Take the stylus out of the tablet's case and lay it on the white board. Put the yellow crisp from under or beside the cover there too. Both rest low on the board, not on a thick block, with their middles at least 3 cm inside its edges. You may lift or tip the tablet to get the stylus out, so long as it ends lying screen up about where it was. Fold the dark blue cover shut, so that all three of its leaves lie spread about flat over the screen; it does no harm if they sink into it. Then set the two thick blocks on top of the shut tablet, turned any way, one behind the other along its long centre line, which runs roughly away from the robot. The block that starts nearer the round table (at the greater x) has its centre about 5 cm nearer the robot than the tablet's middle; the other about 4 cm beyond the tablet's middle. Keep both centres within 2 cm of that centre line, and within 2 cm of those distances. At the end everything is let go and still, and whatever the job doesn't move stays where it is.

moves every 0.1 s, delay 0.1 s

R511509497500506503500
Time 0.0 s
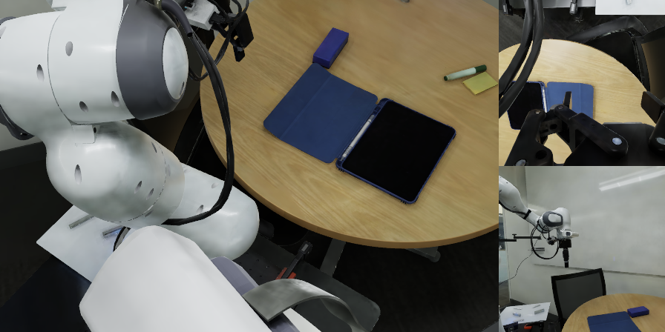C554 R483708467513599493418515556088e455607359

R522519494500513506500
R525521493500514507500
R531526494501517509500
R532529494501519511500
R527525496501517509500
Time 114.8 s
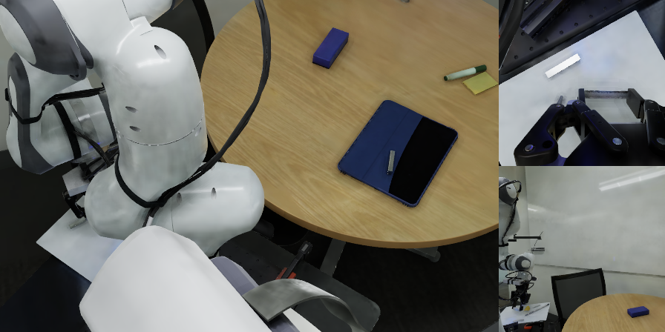C554 R427767413515594469410499456058e456607386

R518481521
R515488515
R512491512
R511492511
R511493510
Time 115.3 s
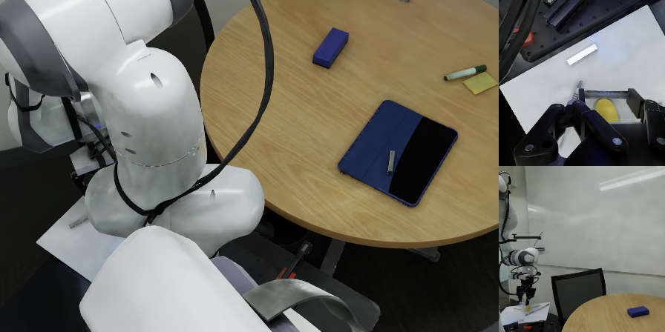C554 R431763419515594470410501457058e457606379

R510493510
R510493509
R510493508
R509494506
R508495504
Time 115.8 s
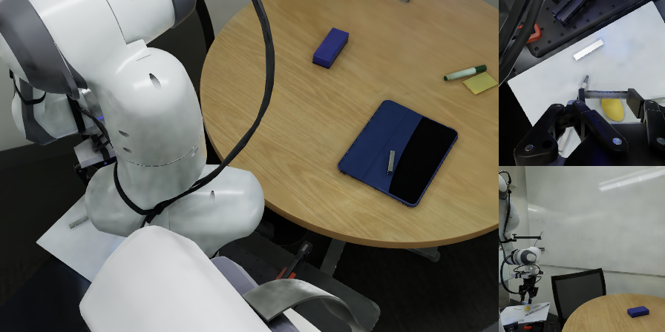C554 R432762422515594470410501457058e457606379

R507496502
R506496501
R506496500
R506496500
R506496500
R506496501
R506496501
R505496501
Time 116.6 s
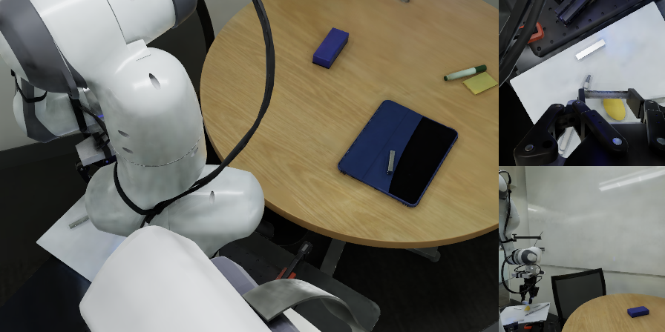C554 R433762423515594470410500456058e458606379

R504497501
R504497500
R504497500
R504497500
R504497500
R504497500
R503497501
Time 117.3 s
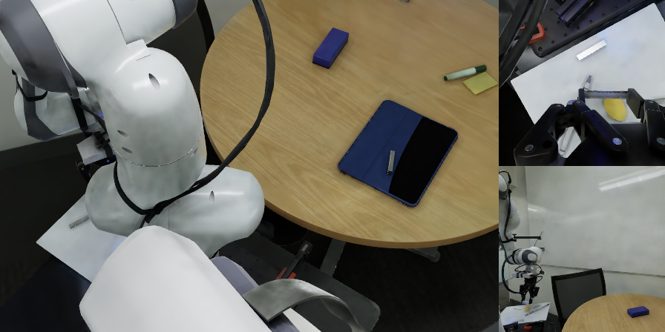C554 R434762423515594469410500456058e458606379

R502497501
R500498500
hold
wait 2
R508498512501504500490
R516496524501507500490
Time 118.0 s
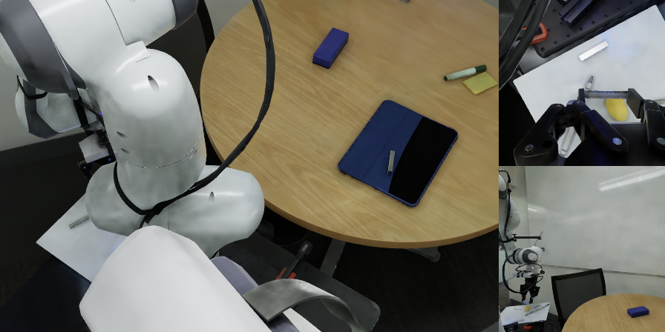C554 R434761423515594469410500456058e458606379

R524495535500511500490
R520497529500509500490
R524499526499509501490
R528502522498508501490
R534502523498507501490
